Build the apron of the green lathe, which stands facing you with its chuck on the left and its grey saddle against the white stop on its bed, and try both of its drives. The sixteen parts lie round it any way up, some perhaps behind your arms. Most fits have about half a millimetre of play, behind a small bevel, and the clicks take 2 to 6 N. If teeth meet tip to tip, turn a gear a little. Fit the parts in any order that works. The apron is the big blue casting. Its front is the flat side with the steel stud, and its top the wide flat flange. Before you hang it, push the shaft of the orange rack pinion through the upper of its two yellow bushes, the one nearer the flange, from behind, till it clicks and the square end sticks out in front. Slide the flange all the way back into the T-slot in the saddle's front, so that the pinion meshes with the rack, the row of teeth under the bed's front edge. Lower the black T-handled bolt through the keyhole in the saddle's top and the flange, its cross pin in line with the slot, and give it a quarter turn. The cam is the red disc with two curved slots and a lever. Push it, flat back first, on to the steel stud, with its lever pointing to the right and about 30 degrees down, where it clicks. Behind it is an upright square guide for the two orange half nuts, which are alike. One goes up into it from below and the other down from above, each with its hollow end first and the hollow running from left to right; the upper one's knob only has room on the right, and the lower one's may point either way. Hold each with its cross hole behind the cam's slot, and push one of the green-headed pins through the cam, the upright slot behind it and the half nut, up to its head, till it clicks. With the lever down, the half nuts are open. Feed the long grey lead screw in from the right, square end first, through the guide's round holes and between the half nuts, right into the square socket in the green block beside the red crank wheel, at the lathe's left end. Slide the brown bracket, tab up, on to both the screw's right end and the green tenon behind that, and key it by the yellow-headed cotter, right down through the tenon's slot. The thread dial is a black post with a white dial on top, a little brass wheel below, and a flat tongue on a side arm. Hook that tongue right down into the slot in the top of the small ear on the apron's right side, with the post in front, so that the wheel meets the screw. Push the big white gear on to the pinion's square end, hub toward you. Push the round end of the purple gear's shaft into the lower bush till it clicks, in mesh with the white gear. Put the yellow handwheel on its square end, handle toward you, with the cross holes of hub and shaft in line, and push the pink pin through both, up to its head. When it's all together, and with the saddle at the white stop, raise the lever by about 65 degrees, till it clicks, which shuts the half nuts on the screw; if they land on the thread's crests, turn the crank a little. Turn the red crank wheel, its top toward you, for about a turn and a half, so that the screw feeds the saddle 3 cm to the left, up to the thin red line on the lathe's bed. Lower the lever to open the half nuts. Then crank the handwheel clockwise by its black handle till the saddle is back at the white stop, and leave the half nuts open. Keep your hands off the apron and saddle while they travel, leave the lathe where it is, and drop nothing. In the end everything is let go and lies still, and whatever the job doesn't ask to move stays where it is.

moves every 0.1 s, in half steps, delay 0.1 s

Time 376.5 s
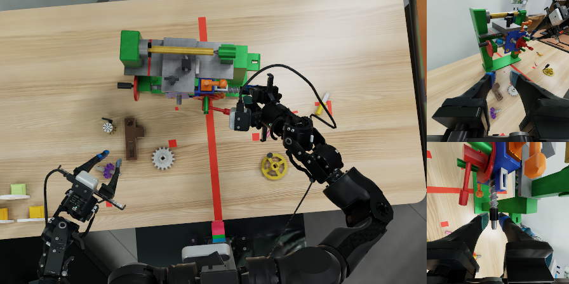C585 R517822306453570553505442581018e578781235 L448810268554528579583496444028e419767180

hold
R492502497
R486504495498502502490
R486506495
R490502497512500503490
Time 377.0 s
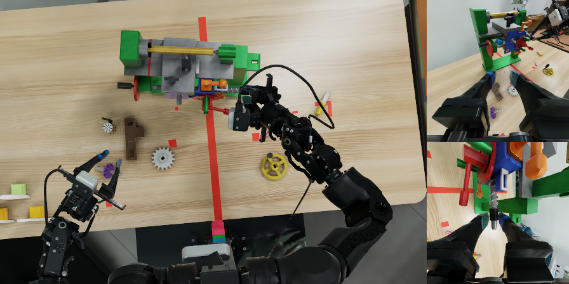C585 R516822306454571554505442581018e578781235 L448810268554528579583496444028e419767180

R492500499526498503490e511496489
R490498497530500503490e511498487
R492500497530500503490
R490502495530498503490
